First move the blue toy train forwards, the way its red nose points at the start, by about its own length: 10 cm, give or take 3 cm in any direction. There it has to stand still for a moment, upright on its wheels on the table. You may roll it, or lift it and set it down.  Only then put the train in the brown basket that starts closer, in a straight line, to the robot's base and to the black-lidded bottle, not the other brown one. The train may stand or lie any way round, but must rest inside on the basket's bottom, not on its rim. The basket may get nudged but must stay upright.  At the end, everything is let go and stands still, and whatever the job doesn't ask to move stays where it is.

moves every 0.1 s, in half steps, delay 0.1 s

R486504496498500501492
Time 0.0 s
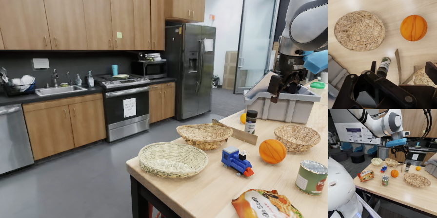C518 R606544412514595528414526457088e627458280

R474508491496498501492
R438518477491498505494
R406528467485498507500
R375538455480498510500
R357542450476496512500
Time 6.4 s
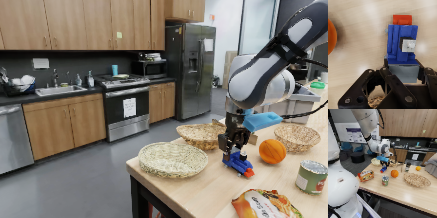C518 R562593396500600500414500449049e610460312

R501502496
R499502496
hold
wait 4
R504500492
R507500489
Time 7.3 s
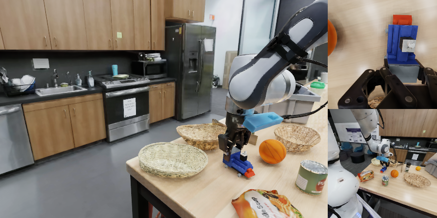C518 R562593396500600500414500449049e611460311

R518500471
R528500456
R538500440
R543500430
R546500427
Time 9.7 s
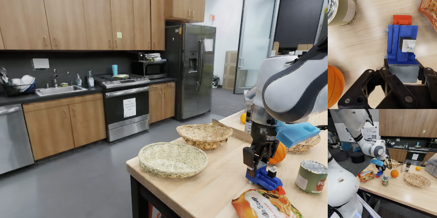C518 R574593375500600499414500449055e620457293

R499498504500500500505
R497496505
R495496506
R495496506
R495496506
R495496506
R495496506
R495496506
R495496506
R495496506
R495496504
R497498503
hold
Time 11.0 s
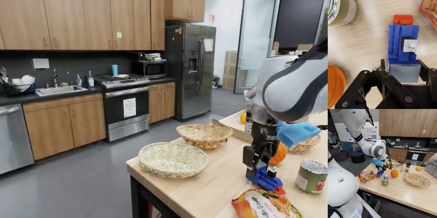C518 R574593376500600500414500449060e620457293

hold
hold
R498500501500500500460
R498500501500500500460
R498500501500500500460
R499500498500500500460
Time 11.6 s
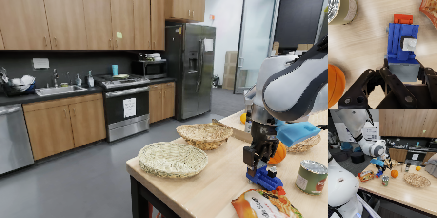C518 R574593376500600500414500449049e621457293

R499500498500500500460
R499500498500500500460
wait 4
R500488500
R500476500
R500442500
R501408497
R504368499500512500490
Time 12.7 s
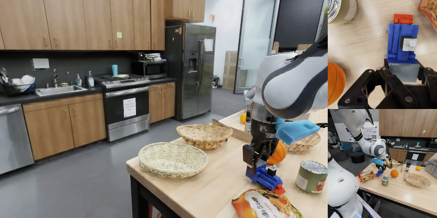C518 R574587376500600499414500449049e623458288

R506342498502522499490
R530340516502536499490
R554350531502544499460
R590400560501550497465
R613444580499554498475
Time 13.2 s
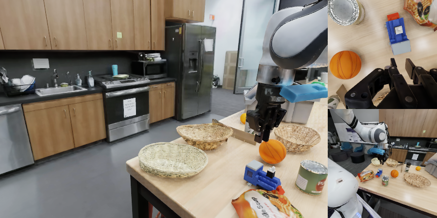C518 R577562381498600501407499464018e628459278

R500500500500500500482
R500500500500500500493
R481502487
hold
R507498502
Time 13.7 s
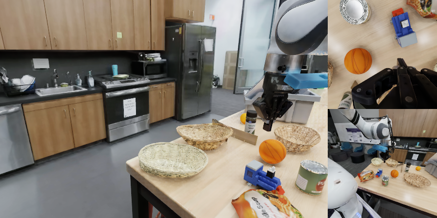C518 R580560383497600501405498468000e628459277

R507498502
R503508497500500500540
R499518490500496500540
R490532482499486498540
R484544476501480497540
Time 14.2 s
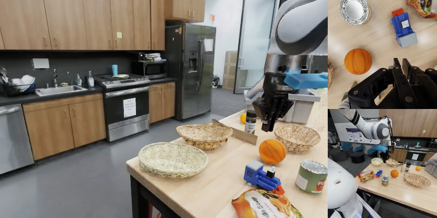C518 R580561383497600501405498467022e628459277

R480552471501474497540
R480556471501472496540
R480558471501470496538
R481558472501470496528
R482560476501470496519
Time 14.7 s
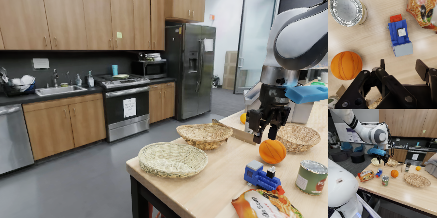C518 R576569377498600500411498454070e629459278

R485560479501470496509
R488564483501474496500
R492570488501478496500
R496578493501484497500
R499586496501488497500
